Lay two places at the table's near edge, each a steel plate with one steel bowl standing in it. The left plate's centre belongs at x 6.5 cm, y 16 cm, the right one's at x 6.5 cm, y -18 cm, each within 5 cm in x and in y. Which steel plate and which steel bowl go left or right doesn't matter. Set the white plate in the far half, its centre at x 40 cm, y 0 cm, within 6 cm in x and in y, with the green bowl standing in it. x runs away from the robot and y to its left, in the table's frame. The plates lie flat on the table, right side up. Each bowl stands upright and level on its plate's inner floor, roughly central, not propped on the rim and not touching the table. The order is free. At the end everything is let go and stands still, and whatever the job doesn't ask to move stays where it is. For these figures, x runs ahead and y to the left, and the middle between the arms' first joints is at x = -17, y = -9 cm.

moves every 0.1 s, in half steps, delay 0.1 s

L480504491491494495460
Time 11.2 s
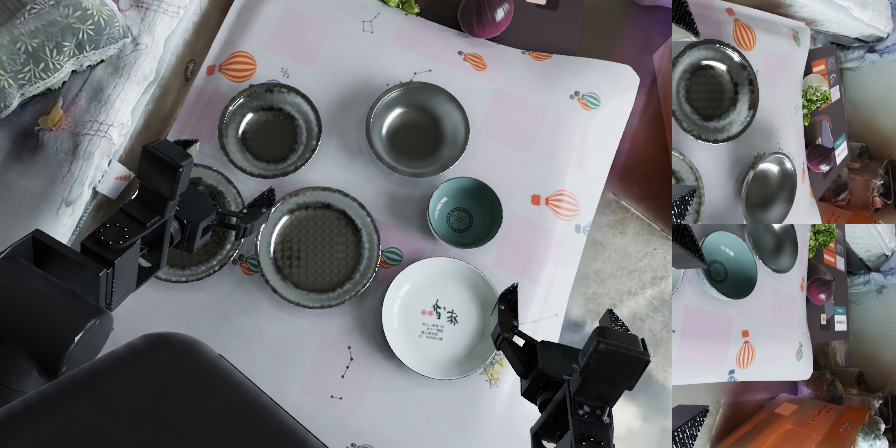C575 R571687283522555581596500474082e528643154 L471690326545556569584500445083e403643209

L463508481484486490460
L444512474478480487460
L437514469475478483460e488482473
L431512471476476485476e481480478
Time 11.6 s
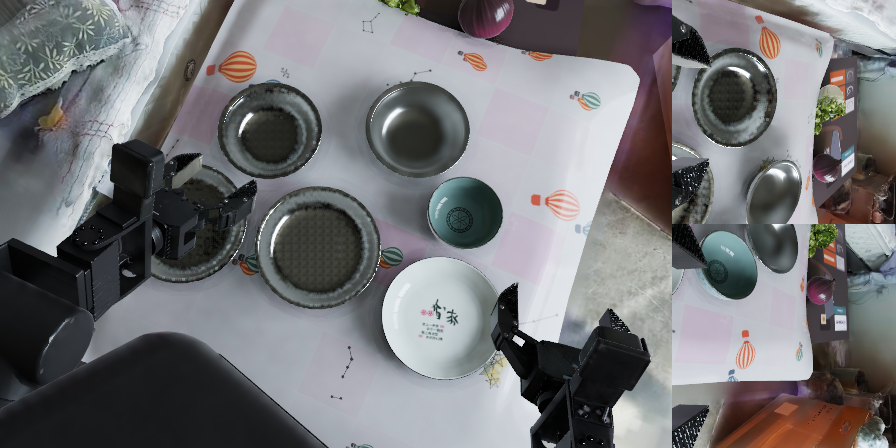C575 R571687283522555581596500474082e528643154 L464691322544561566588486455044e405642204

L429516470474478488487
L433514471476478485495
L432512473475476483500e504490483
L431514471474476486500e495492491
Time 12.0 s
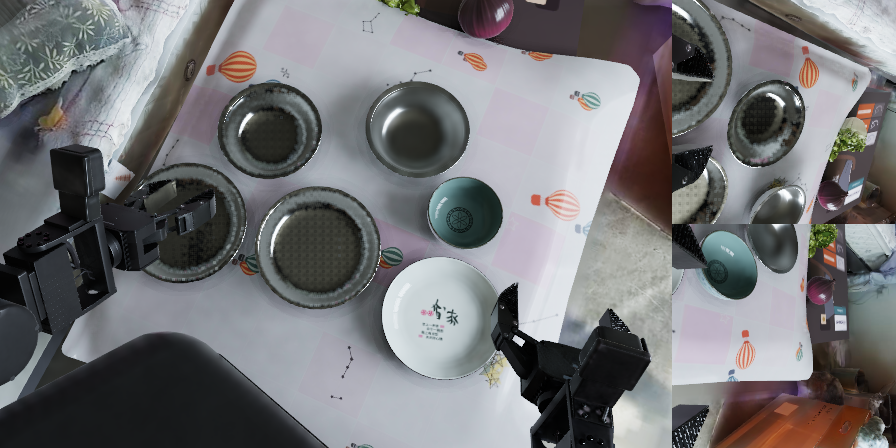C575 R571687283522555581596500474082e528643154 L452694316541568561591469473027e406639200

L429518472474478488500
L431518471476476485500
L432516475476476485500e486494500
L431520471476476485500
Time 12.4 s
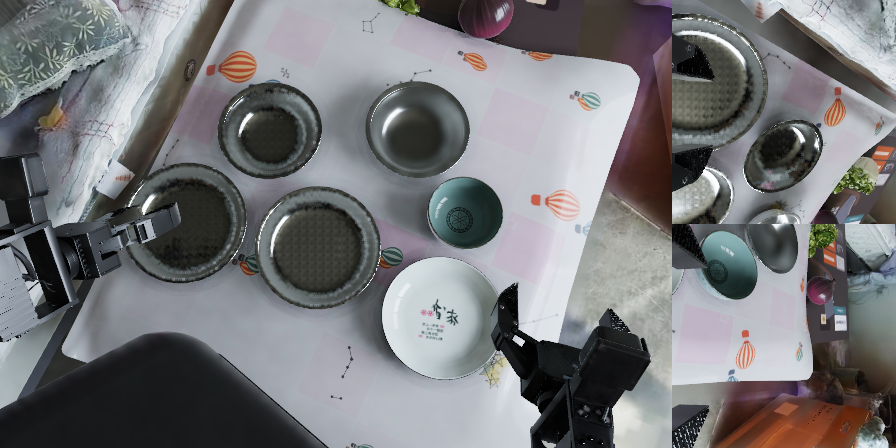C575 R571687283522555581596500474082e528643154 L439697309540574554589455495026e405639199

L431522471476476485500
L440520476476478485500e479496509
L449516483480482487500e467490509
L457516484484486490500
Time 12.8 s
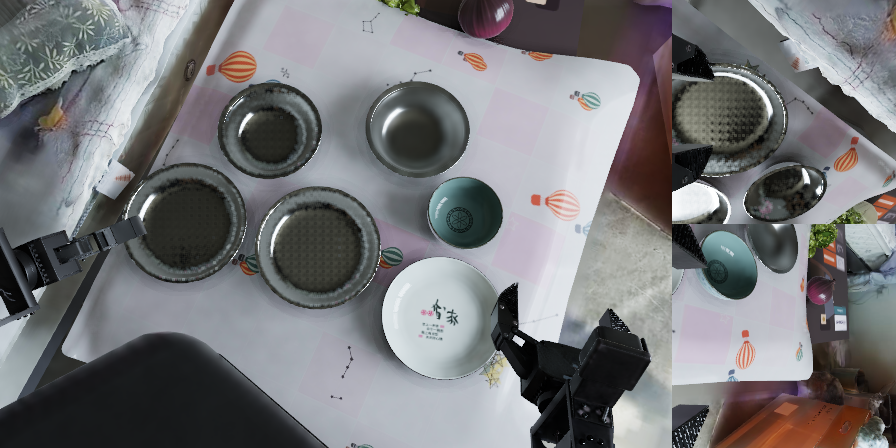C575 R571687283522555581596500474082e528643154 L428701304541578547583447517026e402638200

L465518485487488494500
L474516488489490493500e463478497
L481512493491492495500e453472497
L484516484492496497500
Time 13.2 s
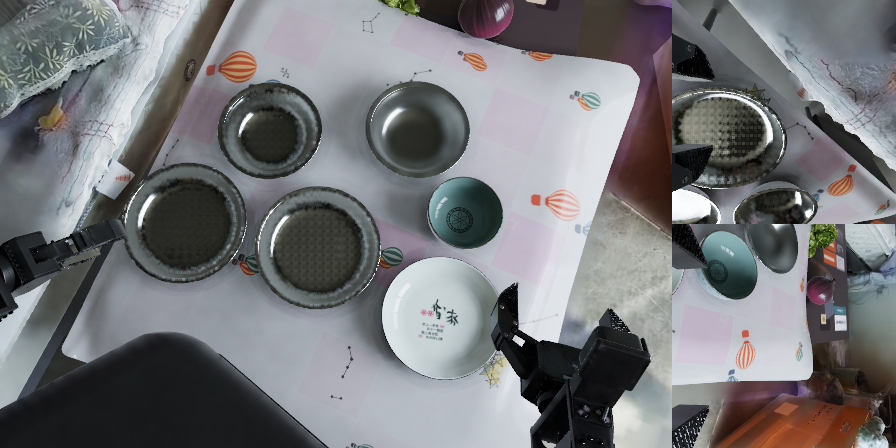C575 R571687283522555581596500474082e528643154 L421704302542580544578444528026e397636201

L490512487493496497500
L491506495495496497500e467476499
L492508497496496499500e458472500
L494516489493498497500
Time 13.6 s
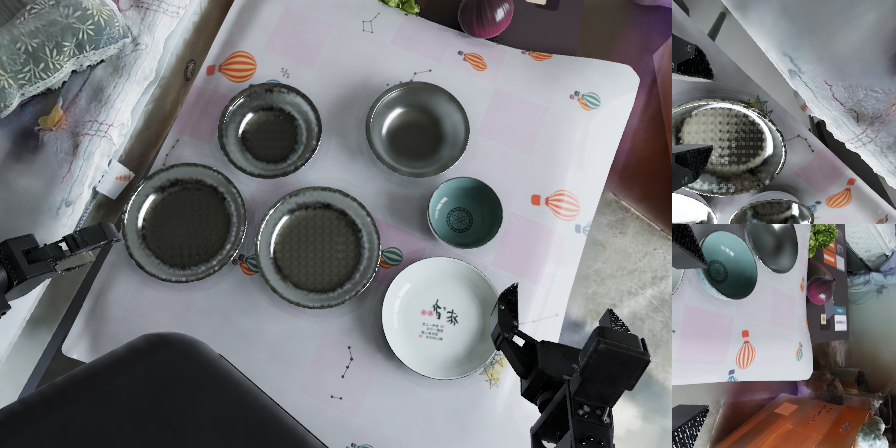C575 R571687283522555581596500474082e528643154 L419706301542580542575443533026e392632200

L496518488493496497500
L495508497
Le476482503
Le474482504
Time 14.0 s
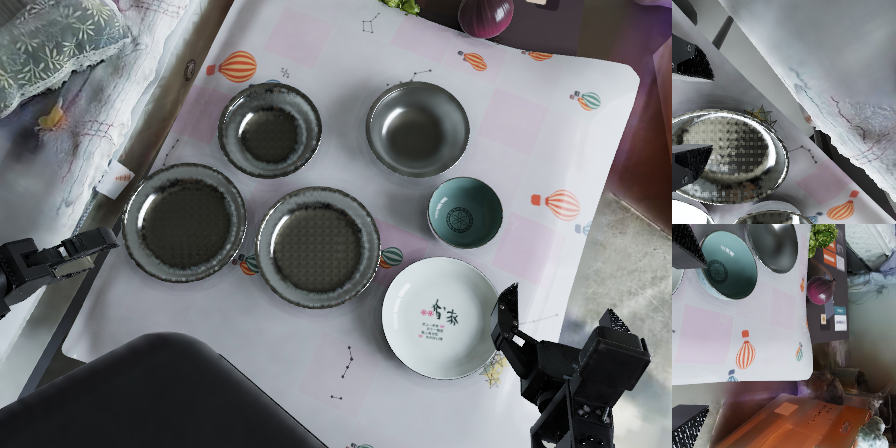C575 R571687283522555581596500474082e528643154 L418708300542581541574443536026e389630200

L501504494
L503502495
hold
hold
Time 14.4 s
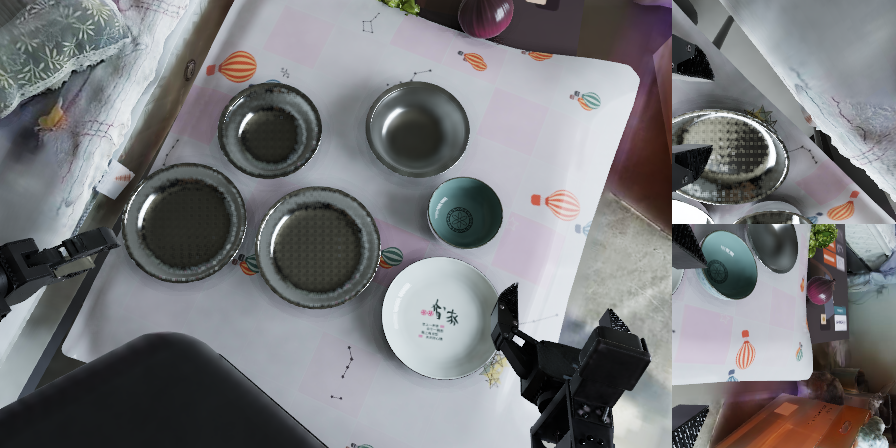C575 R571687283522555581596500474082e528643154 L418708299542581541574443536026e386628201

hold
L509514509
L518528516
L525534519e490510526
L527536516e486506526
L523534507
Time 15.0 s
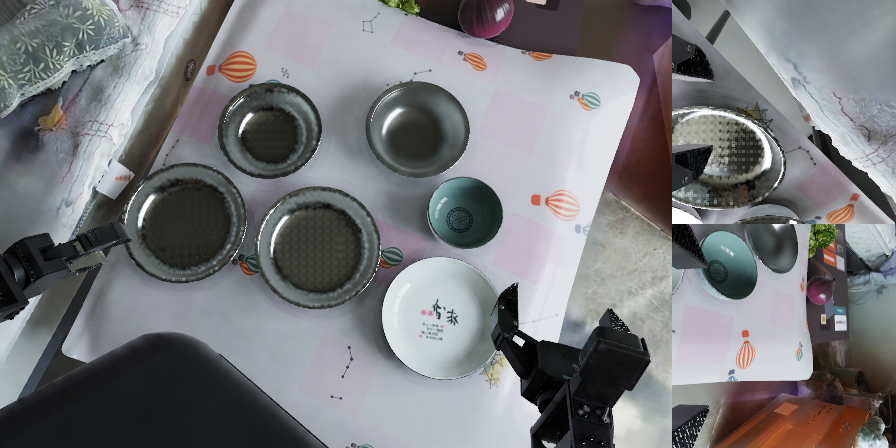C575 R571687283522555581596500474082e528643154 L421713302542581541574443536026e386630203

L521530505
L516520510
L513516506e488500516
L507508505500500498474e486496512
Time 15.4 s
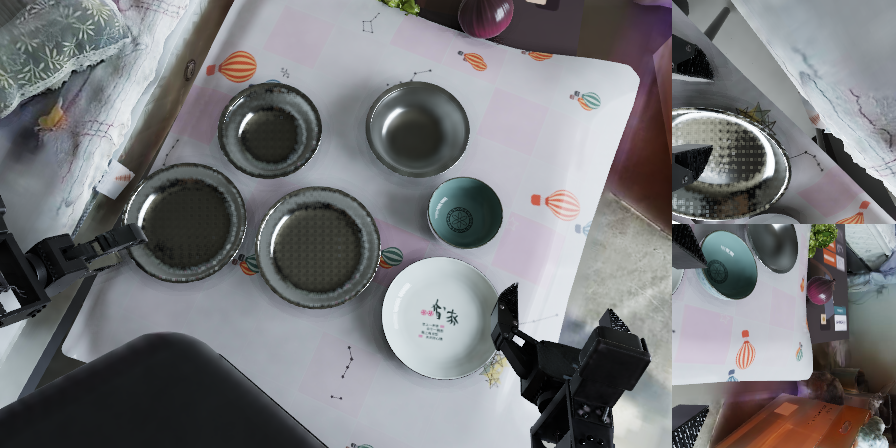C575 R571687283522555581596500474082e528643154 L425719304542581541574443536026e386631206

L503504495498502498474
L499502496498502500483
hold
hold
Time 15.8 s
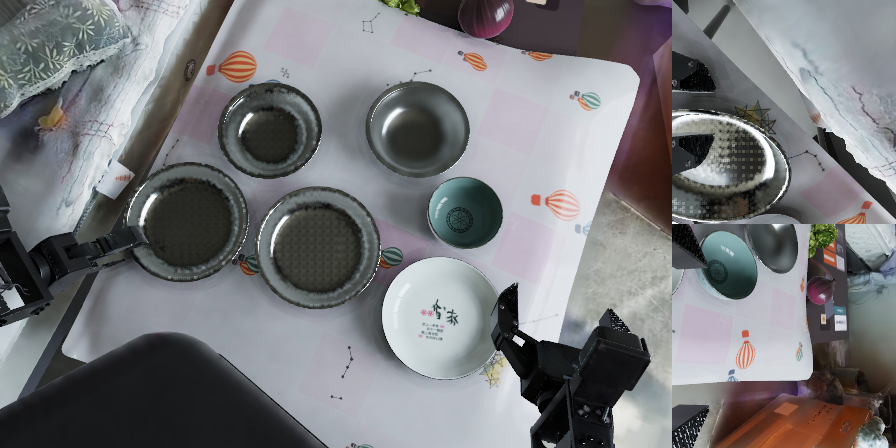C575 R571687283522555581596500474082e528643154 L425719304543581540574443536006e384631207

hold
L500482500
L500462498
L499448482
L497446462
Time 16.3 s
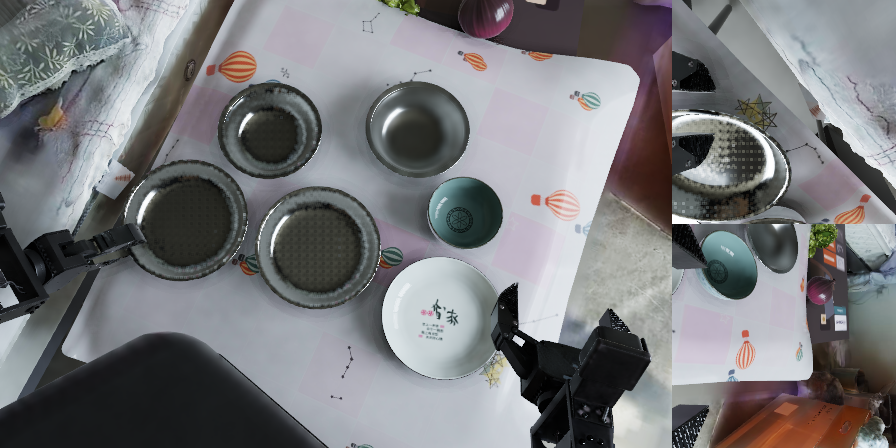C575 R571687283522555581596500474082e528643154 L426715303543581540574443536006e383629205

L496464444e485446450
L494482444e484446456
L497494452
L501502462
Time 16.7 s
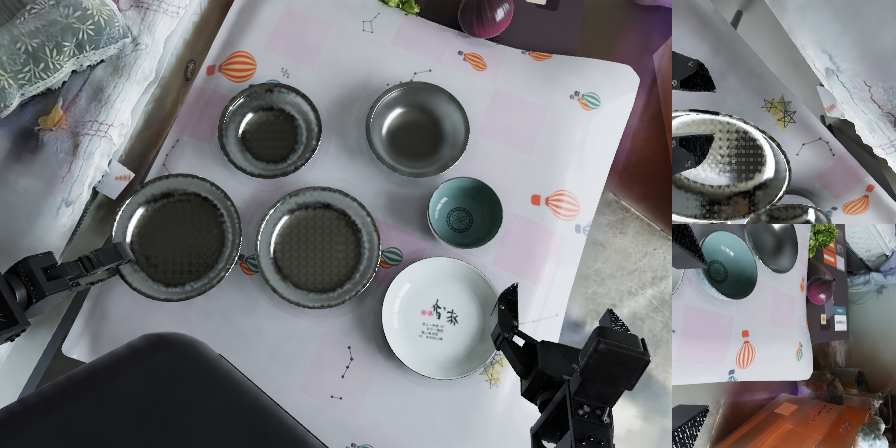C575 R571687283522555581596500474082e528643154 L425708294543581540574443536006e381621197

L500504470
L498506474e484468488
L501504480e477466495
L503504477
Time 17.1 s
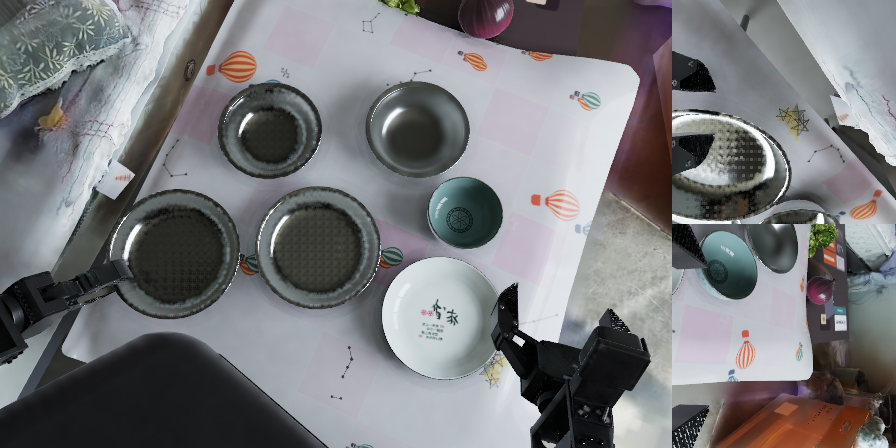C575 R571687283522555581596500474082e528643154 L424709289542581540574443536006e381616193

L504504483
L501506490
L501508492e486484504
L500510488e482482505
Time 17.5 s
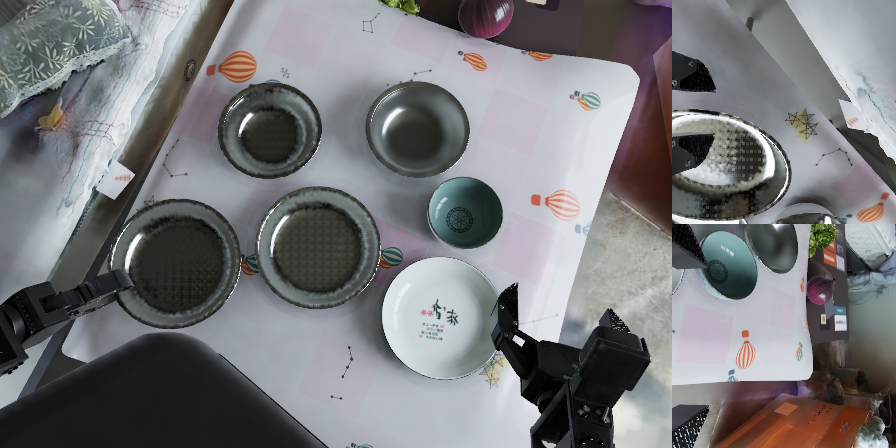C575 R571687283522555581596500474082e528643154 L425710286543581540574443536006e380614193

L500508488
L501504494
hold
hold
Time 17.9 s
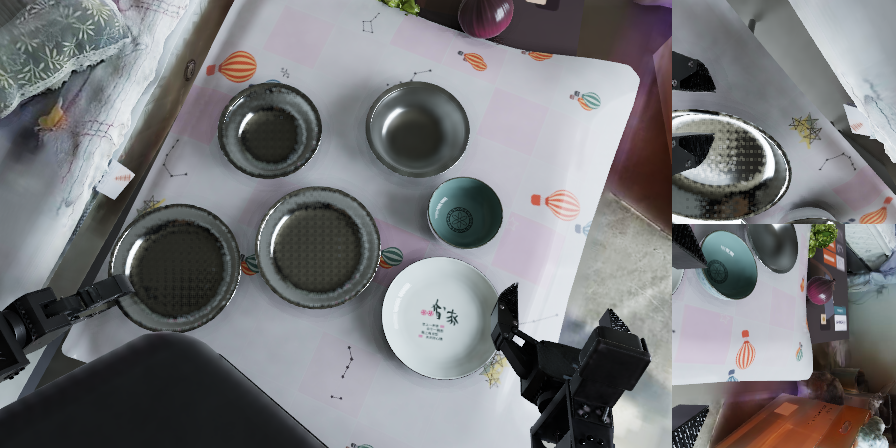C575 R571687283522555581596500474082e528643153 L425711284543581540574443536006e378612194

hold
L502516500498498498496
L504532499496498499496
Re531494490 L505534503
Re542492486 L505528505
L503520504e492506515
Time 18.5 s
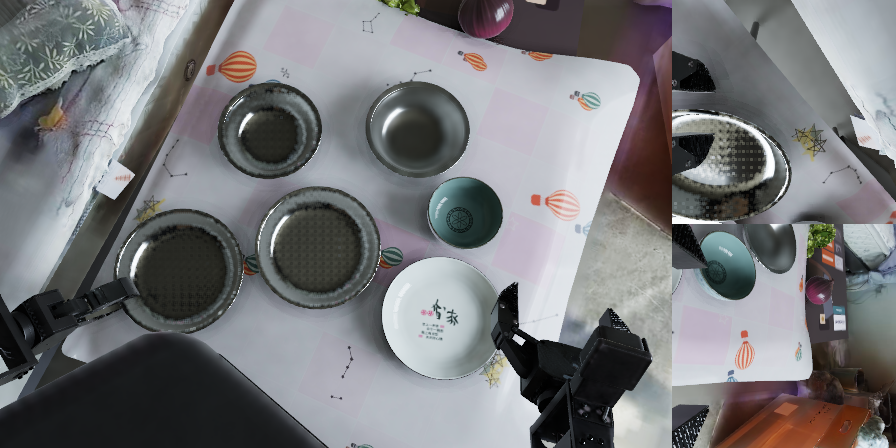C575 R571686283522554581596500473082e531643153 L425717284543582538574444538006e378615195

R496502499 L503514504e490502516
Re537492489 L502508500500502500514
Re547490487 L502504498498500500514
L500500500500500500511
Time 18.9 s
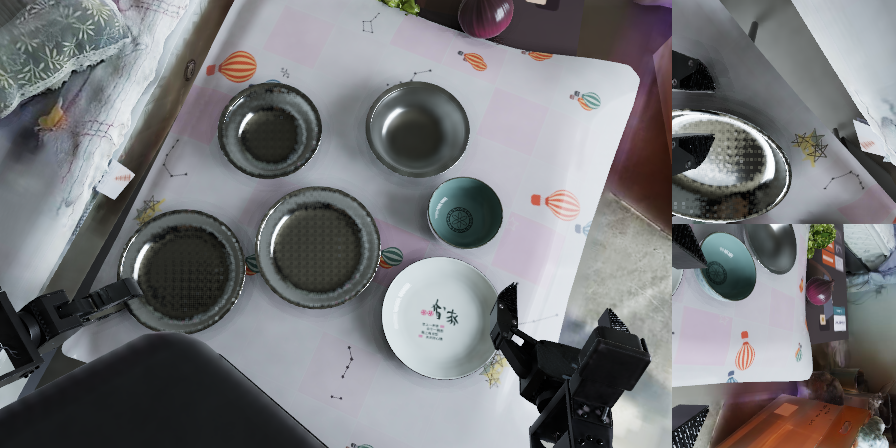C575 R571687283522555581596500473082e535642151 L425719284543582538574444538010e377615197

L500498502500500500505
L492480497
Re537490493 L483460492
Re539490492 L503456506500502498500
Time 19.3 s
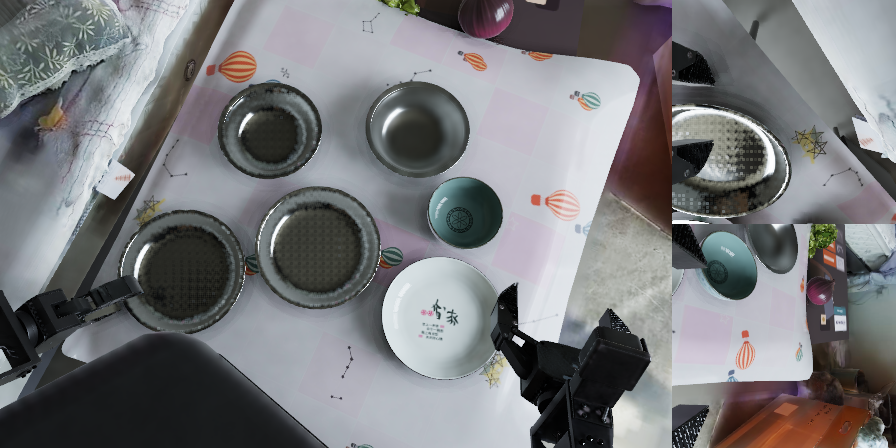C575 R571687283522555581596500474082e537641151 L425717284543582538573444538018e377614197

L529460520
L551466535501502496506
L558472540501502494506
L564480541501504494500
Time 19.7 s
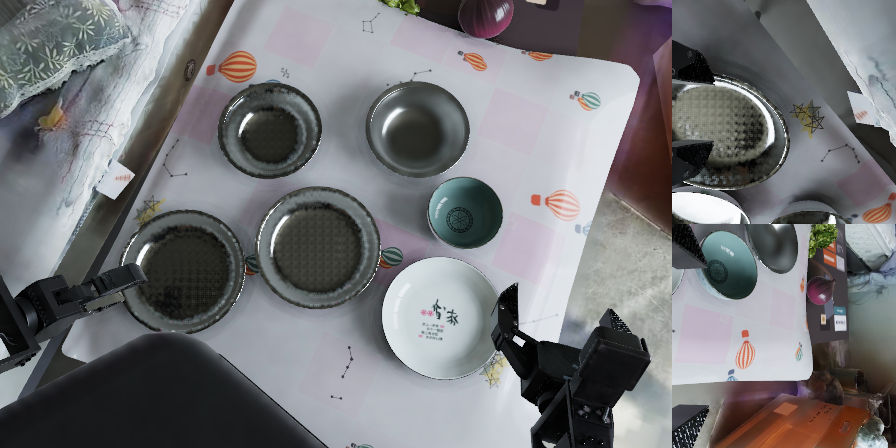C575 R571687283522555581596500474082e541640150 L430710288545581537573443538020e376614198

Re526492496 L564482541501504494500
Re526492496 L564484541501502494500
L564486541
L567486543501502494500
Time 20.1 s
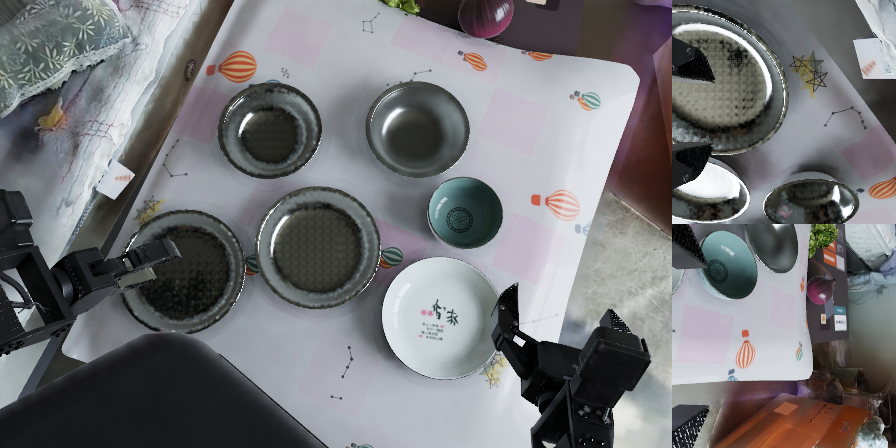C575 R571687283522555581596500474082e544640149 L442707295548580536572441537023e377622204

L569486543501504494500
L565490543501502496500
L566490541501502494500
R494508487497506510460 L566492541501502494500
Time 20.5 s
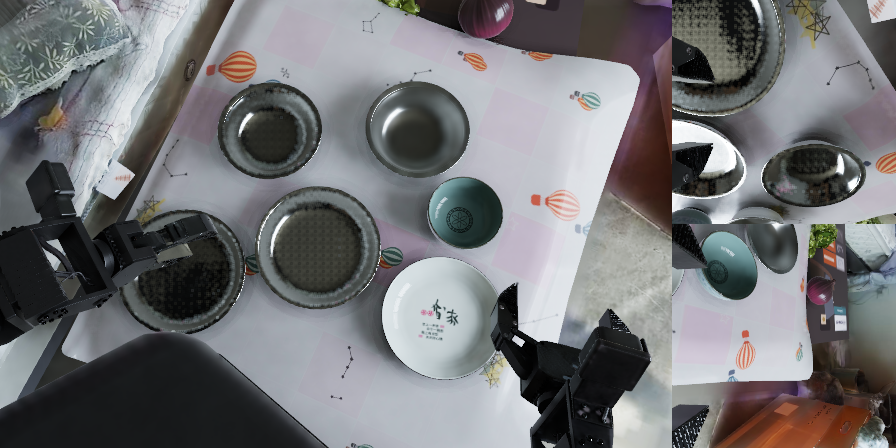C575 R571687283522555581596500474082e543639149 L455705303551578536570438535023e381630212

R486514474497510523460e484494488 L564492541501502494500
R484516462496514531460e475490483 L564492541501502494500
R486518456494516531460 L564494541499502494500
R485520454493518533474 L566494541499502494500
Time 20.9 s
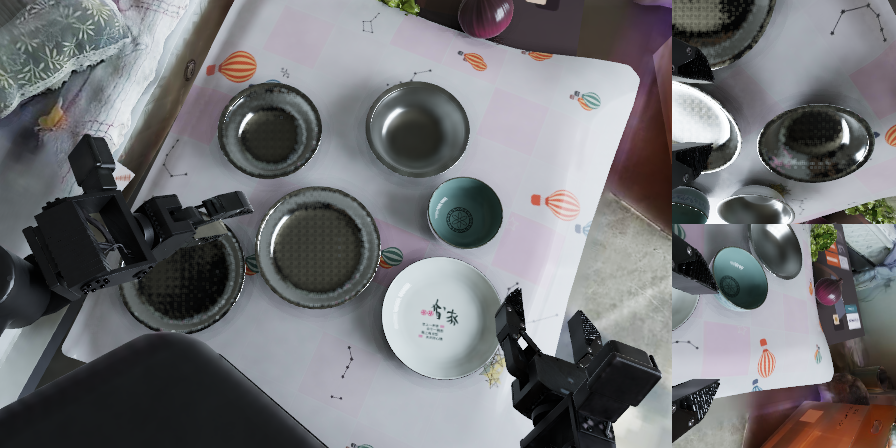C575 R567690277517560578593517467044e540638147 L468704311554576535569436534023e387638221

R486522456493518533484 L566494541501502494500
R488522455495518533493e489484479 L566496541
R486522456495518533500e502478473 L564496541499502496500
R489530451492518531500 L566496541501504494500
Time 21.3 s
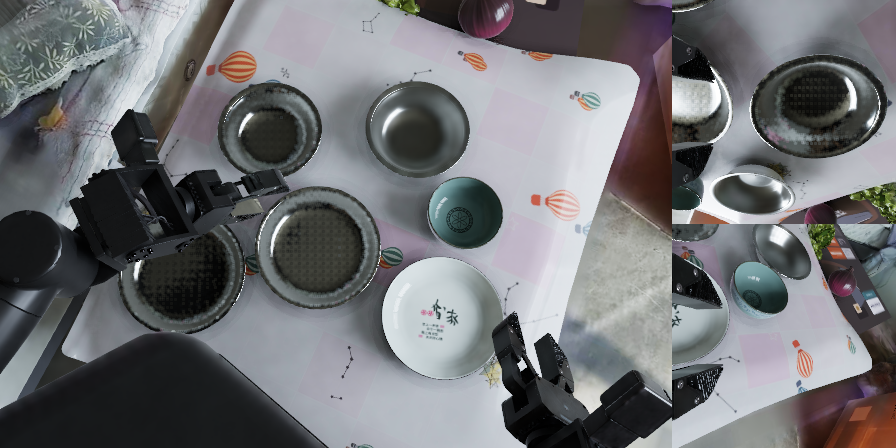C575 R561694269509567574581538455024e533637144 L480704319557575534567434534023e394645230

R485528454493518533500 L564496541501504494500
R485530452493516533500e501482480 L566500539
R489530453493516533500e516476473 L566500541499502496500
R489536453490516532500 L564502539499502494500
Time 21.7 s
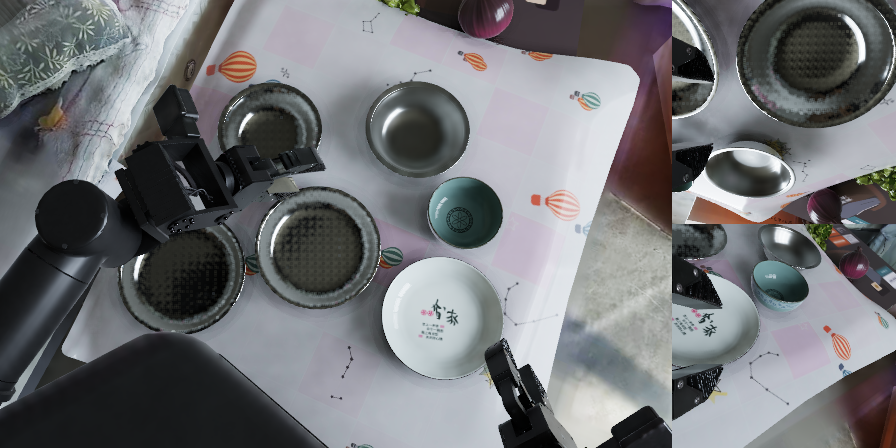C575 R557699260500571571563555445024e531634141 L493704327560573533565432532023e403649240

R490532461492516527500 L556502536
R494522473495512519500e520482481 L542500524e516500538
R497518478496508515500e535478479 L533502520501502496500e507498535
R491520481496504515500 L527506518
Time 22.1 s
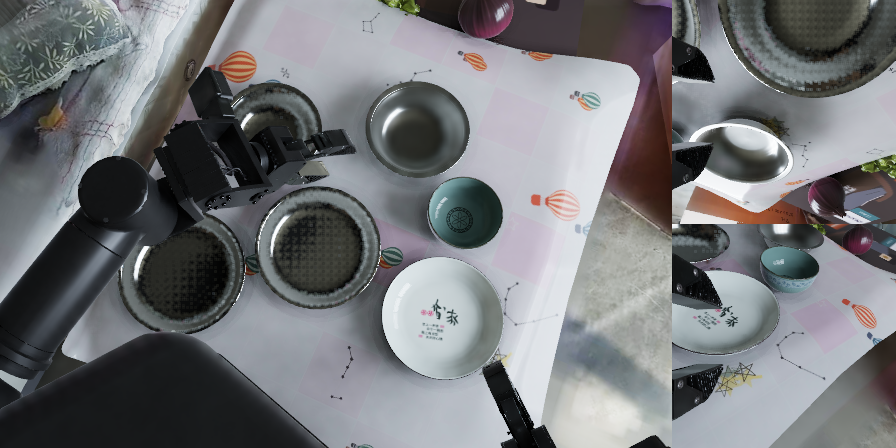C575 R555704254493573568546563437024e533631138 L503704333562571532564430532023e409650248

R492518485498504512500 L524506515
R496514488497504510500 L524502513
R499510490499504508500e525486488 L520502511
R501506494499504504500e529484488 L513502508e497494521
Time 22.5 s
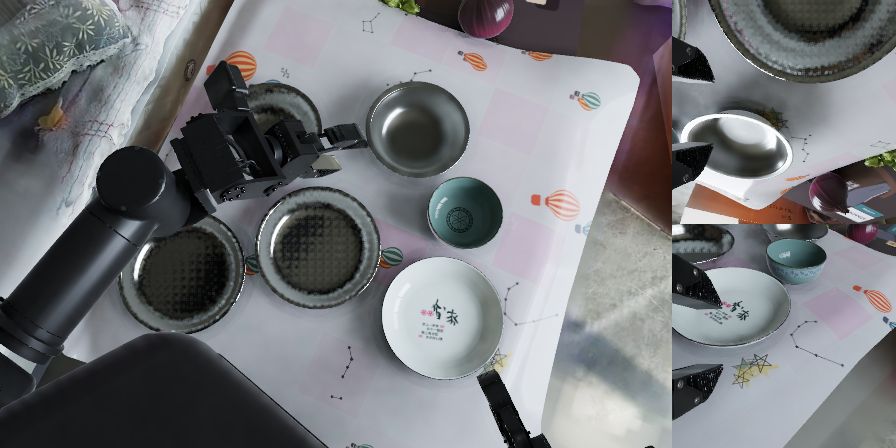C575 R553707252489573568539566435024e536630137 L507706335563571532563429531023e412650252

R497508492497502505500 L511504507500500498500e493494519
R495510495499502506500 L509508505
R499512496499502506500 L511510507
R498508498499502506500 L511508507500502498500
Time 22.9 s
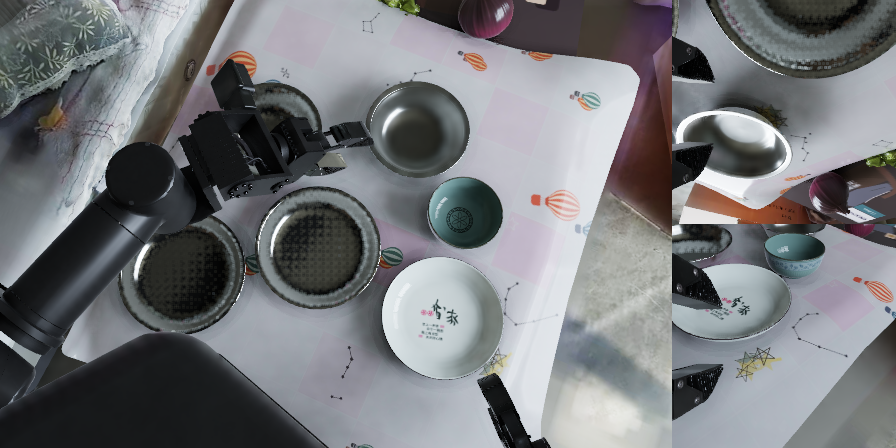C575 R553709250488573567535566434024e539628135 L509707337564570532563429532023e412650254

Re516496498 L507504503
Re514494496
hold
hold
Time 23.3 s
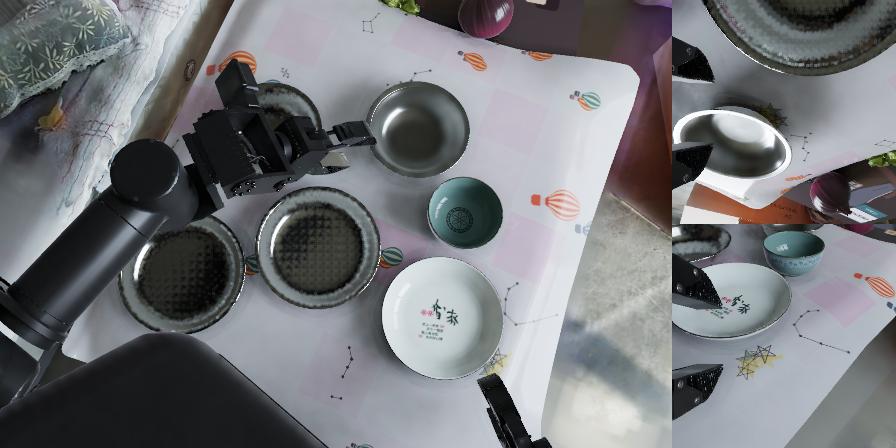C575 R553709250487573567533567433024e541628135 L510708337564570531563429531023e413650256

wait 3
L511512507
L522524513
R495514511 L528528514
R489526522 L530528514
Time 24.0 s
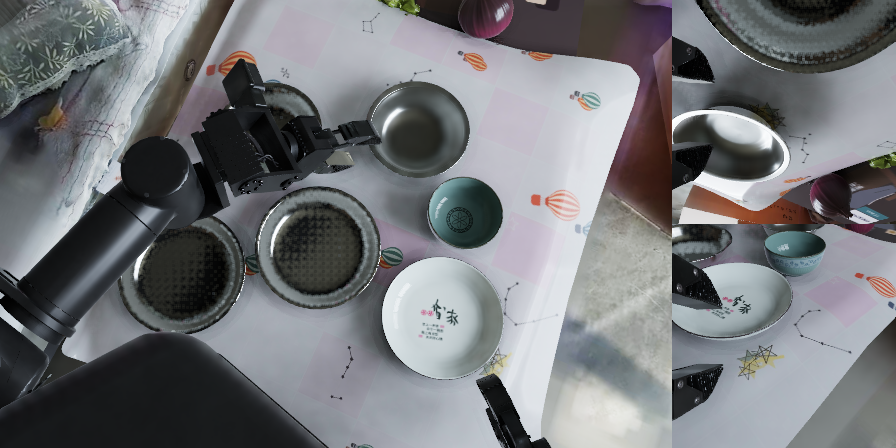C575 R553710250487573567533567433024e540628136 L513711339564570531563429531023e415650258

R484530529 L526524512
R484530531 L522520511
R488528526e511516519 L515516508e505494521
R489522524e514512516 L513512506e499494520
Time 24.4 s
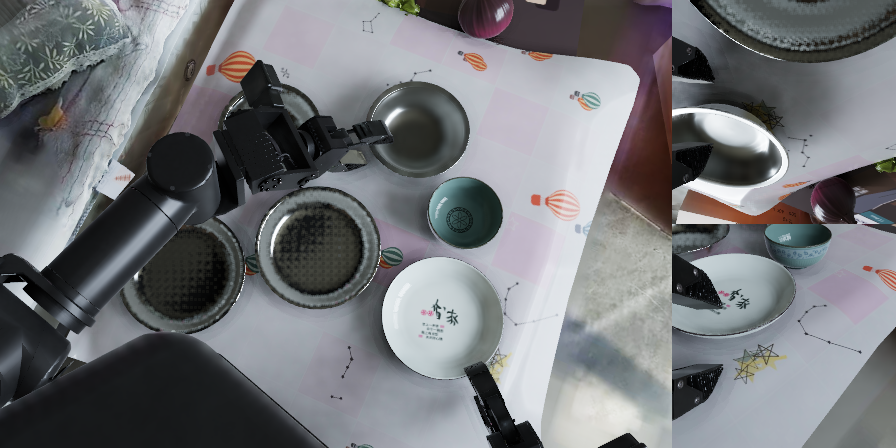C575 R550716255487573567533567433024e540632140 L517716341565570531562428531023e420649261

R490518516 L507508503502500502477
R492512515 L502502502502500500477
R497506510500500500476 L500500500500500500485
R501500506502502500476 L500500498500500500495
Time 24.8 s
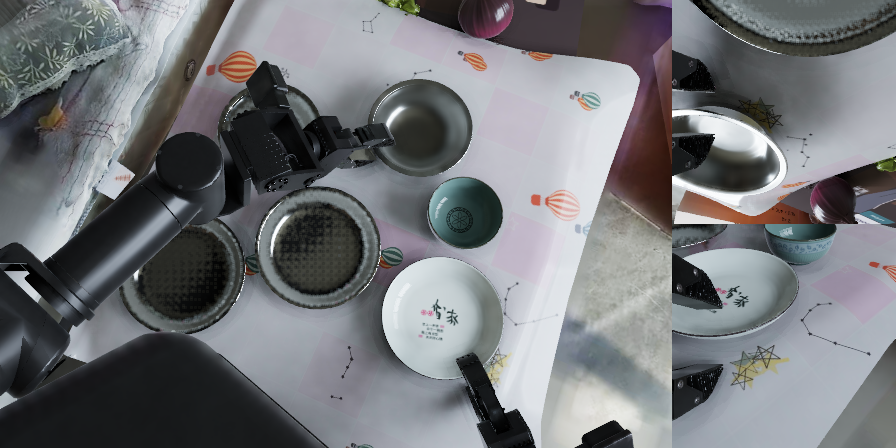C575 R548719258486574566533567433021e541634142 L519717342565570531563428531007e420649263

R500500502502502500483 L500500500500500500495
Re508498499 L500500500500500500495
Re510498499
hold
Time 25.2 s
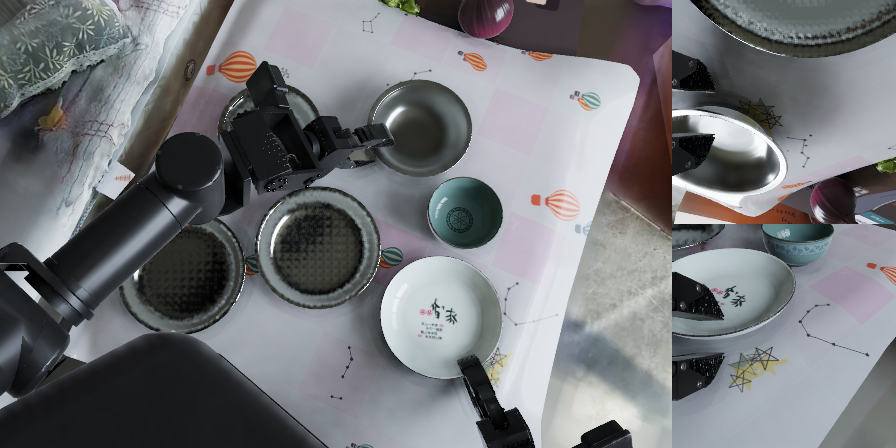C575 R549719258487573567532567433004e542634142 L519717342564570531563428531007e420649263

hold
hold
L496482499
L493462495
R502478500 L474456486
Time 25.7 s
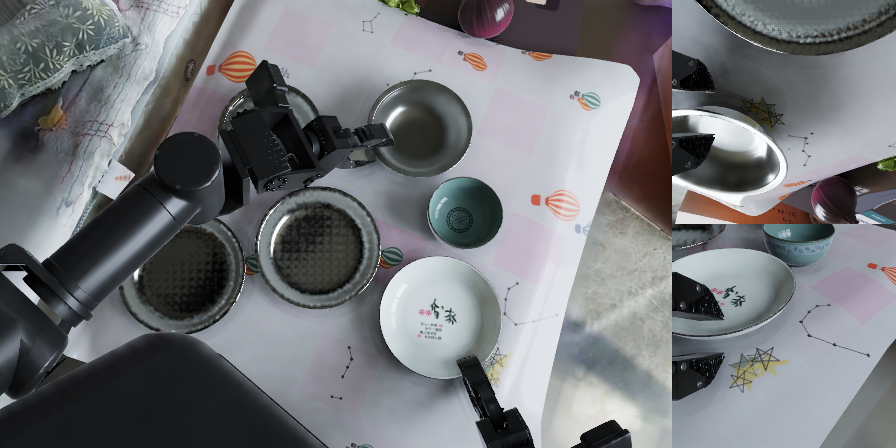C575 R548719258487573567532567433004e542634142 L518715341564570531563429531007e418649262

R502458500 L456462474
R502434512502504500497 L447478471e441496472
R501422522502506500497 L456484474e450494477
R497418525504506499497 L460486477
